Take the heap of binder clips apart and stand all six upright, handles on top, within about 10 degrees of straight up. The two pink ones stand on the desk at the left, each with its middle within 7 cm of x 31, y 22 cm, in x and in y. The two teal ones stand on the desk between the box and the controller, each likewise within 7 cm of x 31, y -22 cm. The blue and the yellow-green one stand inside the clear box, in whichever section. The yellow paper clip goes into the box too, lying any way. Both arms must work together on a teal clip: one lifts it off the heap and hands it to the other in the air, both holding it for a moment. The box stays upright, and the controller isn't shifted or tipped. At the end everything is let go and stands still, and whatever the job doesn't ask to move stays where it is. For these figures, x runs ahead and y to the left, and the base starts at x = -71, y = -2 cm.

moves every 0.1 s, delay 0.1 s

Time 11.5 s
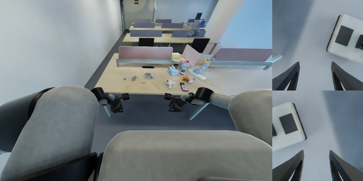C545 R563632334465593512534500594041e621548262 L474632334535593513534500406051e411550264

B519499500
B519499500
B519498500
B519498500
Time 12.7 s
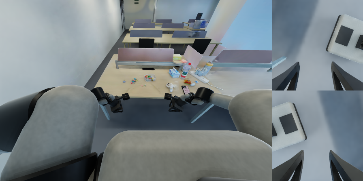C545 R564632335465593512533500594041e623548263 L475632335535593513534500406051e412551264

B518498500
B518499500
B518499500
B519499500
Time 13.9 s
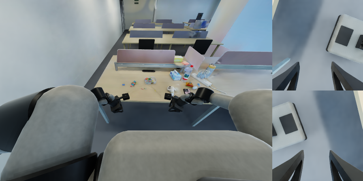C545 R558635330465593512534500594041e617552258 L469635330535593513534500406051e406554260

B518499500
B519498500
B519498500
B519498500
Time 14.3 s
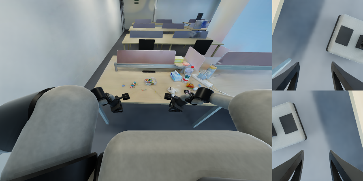C545 R564633337465593512533500594041e623549266 L475633337535593513534500406051e413551267

B519498500
B519499500
B519499500
B518499500
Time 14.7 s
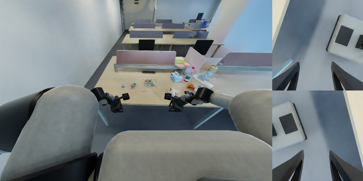C545 R561629336465593512534500594041e619546263 L472629336535593513533500406051e409548267

B518498500
B518498500
B519498500
B519498500
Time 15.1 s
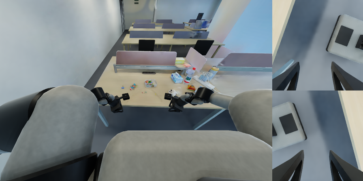C545 R564635332465593512534500594041e622551260 L475635331535593513534500406051e412553262

B519499500
B519499500
B518499500
B518499500
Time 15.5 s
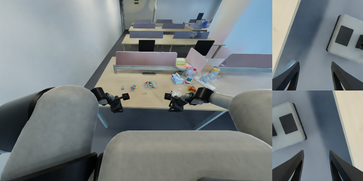C545 R565633336465593512533500595041e624549264 L476633335535593513535500406051e414551264

B518498500
B519498500
B519498500
B519498500
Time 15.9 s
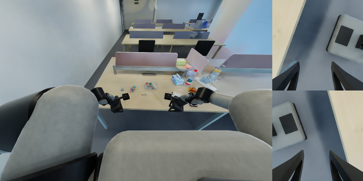C545 R567634331465593512534500594041e625550258 L478634331535593513534500406051e415552261

B519499500
B519499500
B519499500
B518499500
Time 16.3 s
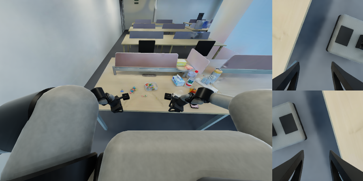C545 R564633335465593512534500594041e623549262 L475633335535593513534500406051e413551265

B518498500
B518498500
B519498500
B519498500
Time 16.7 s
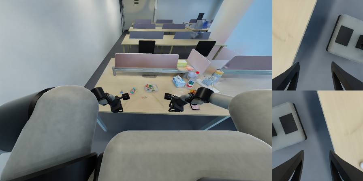C545 R563634334465593512534500594041e621550262 L473634334535593513533500406051e410552265

B519499500
B519499500
B518499500
B518499500
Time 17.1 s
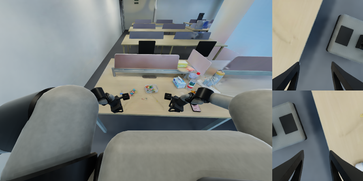C546 R560632334465593512533500594041e619548262 L471632334535593513534500406051e408551264

B518498500
B519498500
B519498500
B519498500
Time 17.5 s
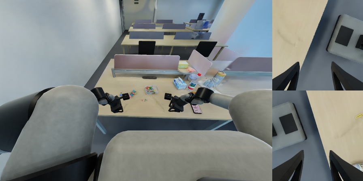C546 R565635331465593511532500595041e625551260 L476635329535593513536500407051e415553258

B519499500
B519499500
B519499500
B518499500
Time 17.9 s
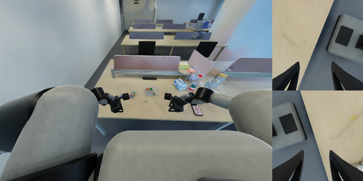C545 R562634332465593512534500594041e620550259 L473634332535593513533500406051e410552263

B518498500
B518498500
B519498500
B519498500
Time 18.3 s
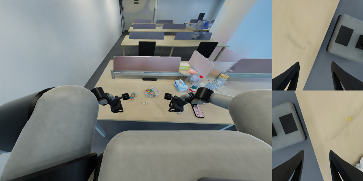C545 R564633335465593512533500594041e622549263 L475633335535593513534500406051e412551265

B519499500
B519499500
B518499500
B518499500
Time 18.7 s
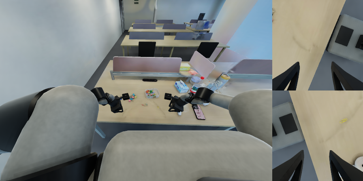C545 R562632333465593512533500594041e620548261 L473632333535593513534500406051e410551263

B518498500
B519498500
B519498500
B519498500
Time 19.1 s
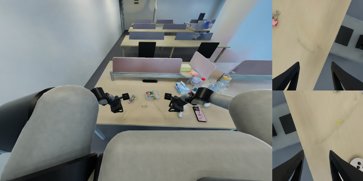C545 R562634335465593512533500594041e620550263 L472634334535593513534500406051e410552264

B519499500
B519499500
B518499500
B518499500
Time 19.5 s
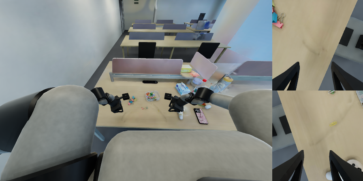C545 R563633332465593512534500594041e621549260 L474633333535593513533500406051e411551263

B518498500
B519498499
B519498500
B519498500
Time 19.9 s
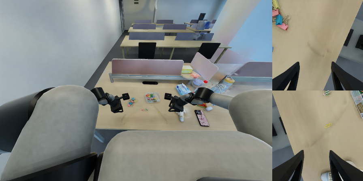C545 R566636337465593512534500594041e624552264 L477636338535593513533500406051e414554268

B519499500
B519499500
B519499500
B518499500
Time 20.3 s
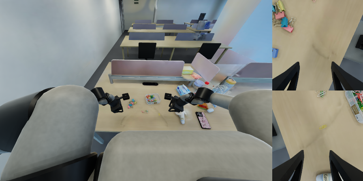C545 R562633333465593512533500594041e621549262 L473633332535593513535500406051e411551262

B518498500
B518498500
B519498500
B519498500
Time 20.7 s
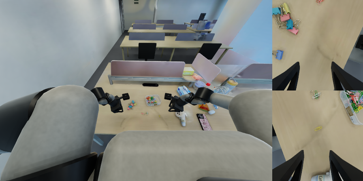C545 R562634334465593512533500594041e620550262 L472634333535593513534500406051e410552263

B519499500
B519499500
B518499500
B518499500
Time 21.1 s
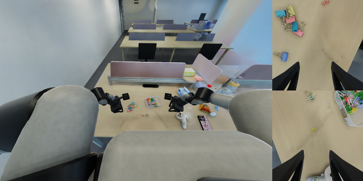C545 R562632334465593512534500594041e620548262 L473632334535593513534500406051e410550264

B518498500
B519498500
B519498500
B519498500
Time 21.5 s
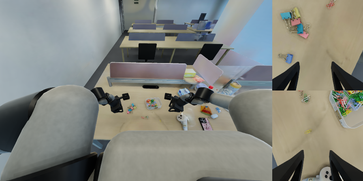C545 R561635332465593512534500594041e619551260 L472635333535593513533500406051e409553264

B519499500
B519499500
B518499500
B518499500
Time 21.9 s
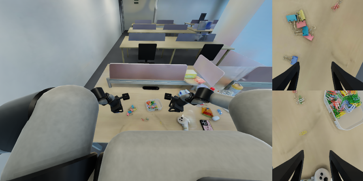C545 R564634333465593512534500594041e622550261 L475634333535593513534500406051e412552263

B518498500
B519498500
B519498500
B519498500
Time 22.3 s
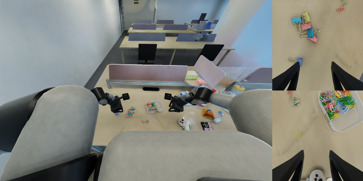C545 R563635333465593512534500594041e621551260 L474635333535593513534500406051e411553263

B519499500
B519499500
B518499500
B518499500
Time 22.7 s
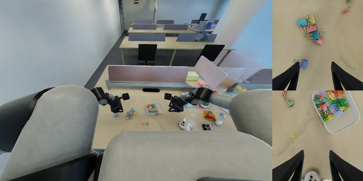C545 R561633333465593512533500594041e620549261 L472633333535593513534500406051e410551263

B518498500
B519498500
B514498500
B509499500
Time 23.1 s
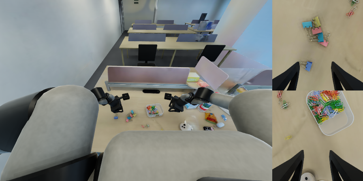C545 R561632335465593512534500594041e619548262 L472632336535593513533500406051e409550266

hold
hold
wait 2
R499503497499498499500
R497506493499497497500
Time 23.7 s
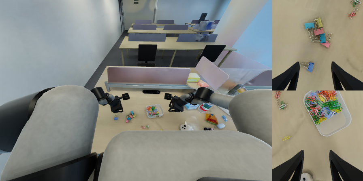C545 R561632335465593512534500594041e619548262 L472632335535593513533500406051e409550266

R493515484498493494500
R489521477498490492500
R484522474498489493500e494509504
R485522474498489492500e493509506
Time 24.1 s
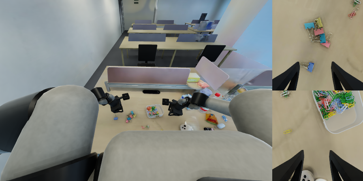C545 R559639327474596507524499597041e618552262 L472632335535593513533500406051e409550266

R491515485500491492500
R493515488501491492500
R491520481499490491500
R490520479497492493500
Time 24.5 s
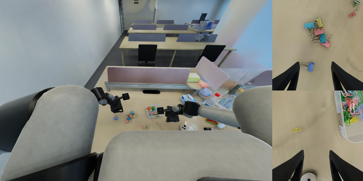C545 R555647319485599504509498600041e615555264 L472632335535593513533500406051e409550266

R491518484499493494500e491507510
R494515490501493493500e490505512
R493514491500494494500
R494509497500496497500
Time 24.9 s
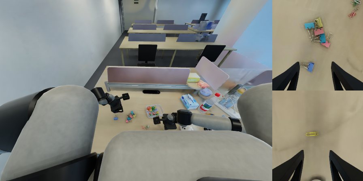C545 R554657309494600499498501600041e613560266 L473633335535593513533500406051e410551265

R497508498500497498500
R498509496500498497500
R497510493499498498500
R496507496
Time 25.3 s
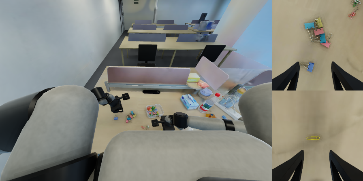C545 R553660309498600499494501600041e611563268 L473633335535593513533500406051e410551265

R498507497500498499500
R498506496
R498506496
R498507498
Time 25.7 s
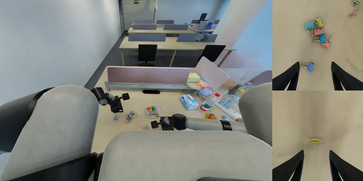C545 R553663308500600499493501600041e610565268 L473633335535593513533500406051e410551265

R498506499
R497503500
R498501501
R498500501
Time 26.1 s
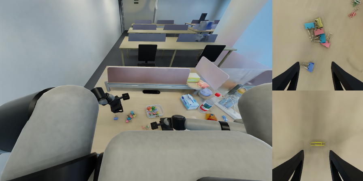C545 R552665307500600498492502600041e609566268 L473633335535593513533500406051e410551265

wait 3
R499503501
R500505501500501499500
R500508500
R498508499
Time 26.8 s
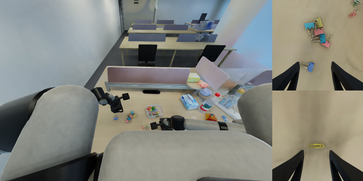C545 R552666307500600499492501600041e609567268 L473633335535593513533500406051e410551265

R500508499
R500505500
R500504501
R499505501500501501500
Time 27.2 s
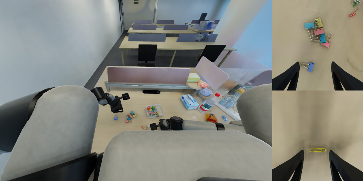C545 R552669307500600498493502600041e608569268 L473633335535593513533500406051e410551265

R499505500
R499504498
R498502498
R499501499
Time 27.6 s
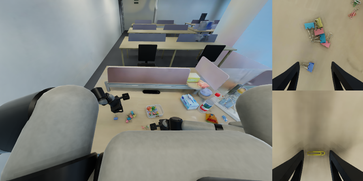C545 R552671307500600499494501600041e607571268 L473633335535593513533500406051e410551265

hold
R500500500500500500495
R500500500500500500495
R499500499500500500492
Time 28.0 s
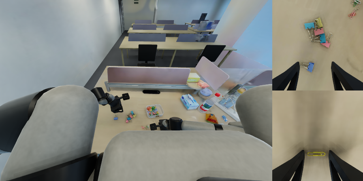C545 R552672307500600499494501600037e607571268 L473633335535593513533500406051e410551265

R499499499500500500492
R500499499500500500492
R501499500500500500492
R501499500500500500492
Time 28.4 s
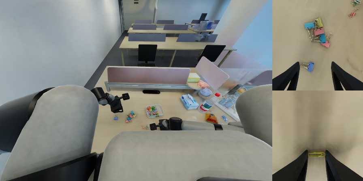C545 R552672307500600499494501600027e607571268 L473633335535593513533500406051e410551265

R500499499500500500495
R500499499500500500495
R500499500500500500506
hold
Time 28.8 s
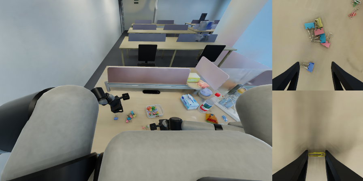C545 R552672307500600499494501600027e607571268 L473633335535593513533500406051e410551265

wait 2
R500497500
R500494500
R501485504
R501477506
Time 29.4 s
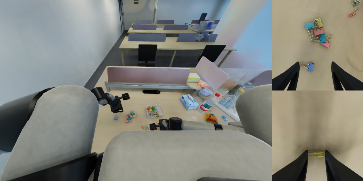C545 R551671307499600499493501600027e607570268 L473633335535593513533500406051e410551265

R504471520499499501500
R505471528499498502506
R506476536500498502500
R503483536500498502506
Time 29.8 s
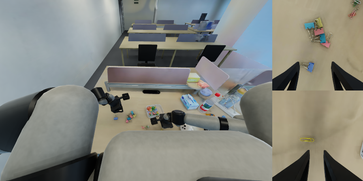C545 R552661316497600499492500600022e609565270 L473633335535593513533500406051e410551265

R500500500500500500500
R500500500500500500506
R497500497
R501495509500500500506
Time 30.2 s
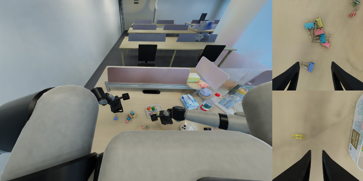C545 R552659320496600499490500600017e609563272 L473633335535593513533500406051e410551265

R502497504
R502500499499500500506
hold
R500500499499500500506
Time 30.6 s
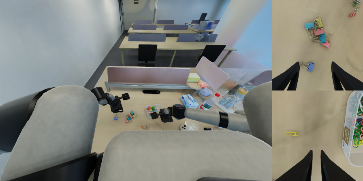C545 R553658322496600501490499600012e609563272 L473633335535593513533500406051e410551265

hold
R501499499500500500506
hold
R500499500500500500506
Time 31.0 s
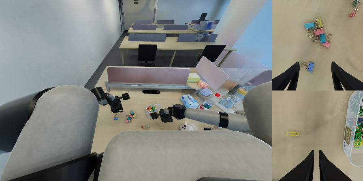C545 R553658322496600500490499600008e609563272 L473633335535593513533500406051e410551265

hold
R499499500500500500506
hold
R500499500500500500506
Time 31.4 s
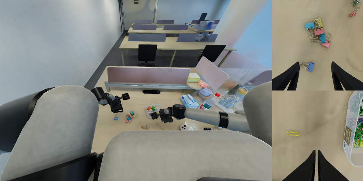C545 R553658322496600500490499600003e609563272 L473633335535593513533500406051e410551265

hold
R500499500500500500506
hold
hold
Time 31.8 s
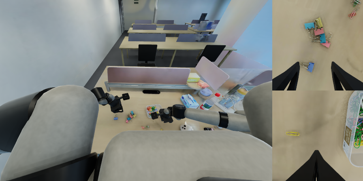C545 R553658322496600500490499600000e609563272 L473633335535593513533500406051e410551265

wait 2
R500500499500498500500
R500500498500495500500
R500499497500489499514
R502499497501486499506
R506500498502483498500
